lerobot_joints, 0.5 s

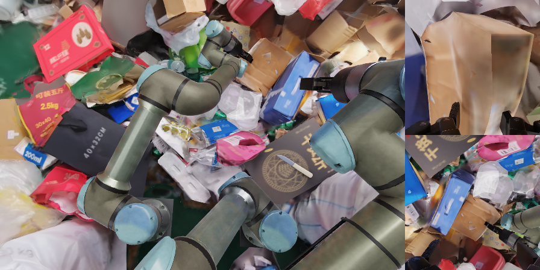R joints 44 -127 111 -97 -71 -41, 373 -279 726, 49 -2 -87, 1 100 -2, 88. L joints 65 -14 47 -149 -124 10, 828 -191 194, 9 -64 -76, 69 59 -42, 47. Camera 62 18 1253, 29 1 -96, 5 -100 0
{"right_j1.pos": 44.1, "right_j2.pos": -127.2, "right_j3.pos": 111.2, "right_j4.pos": -96.6, "right_j5.pos": -70.8, "right_j6.pos": -40.7, "right_grip.pos": 100, "left_j1.pos": 64.8, "left_j2.pos": -13.5, "left_j3.pos": 47.4, "left_j4.pos": -149.1, "left_j5.pos": -123.7, "left_j6.pos": 9.8, "left_grip.pos": 53}

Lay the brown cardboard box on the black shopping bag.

{"right_j1.pos": 44.1, "right_j2.pos": -127.2, "right_j3.pos": 111.2, "right_j4.pos": -96.6, "right_j5.pos": -70.8, "right_j6.pos": -40.7, "right_grip.pos": 100, "left_j1.pos": 65.5, "left_j2.pos": -20.3, "left_j3.pos": 51.1, "left_j4.pos": -145.8, "left_j5.pos": -124.1, "left_j6.pos": 10.7, "left_grip.pos": 1}
